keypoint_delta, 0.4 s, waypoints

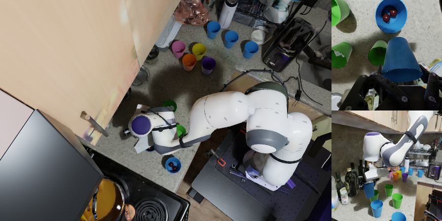R -134 1257 291, -14 97 21, -88 -2 -48, 78. Camera 1424, 0 96 28, 100 0 0

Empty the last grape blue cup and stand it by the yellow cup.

R524497535507504409567510469
